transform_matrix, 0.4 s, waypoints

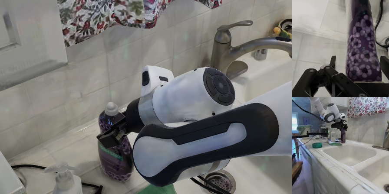R 583 505 160, 48 52 -71, -74 67 -1, 76. Camera -41 519 820, 73 -11 -67, -15 -99 0
matrix: -0.469 -0.741 0.480 0.583 -0.532 0.671 0.517 0.505 -0.705 -0.013 -0.709 0.160; gripper: 0.076

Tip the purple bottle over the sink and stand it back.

matrix: -0.478 -0.746 0.463 0.536 -0.537 0.666 0.518 0.462 -0.695 -0.001 -0.719 0.220; gripper: 0.088
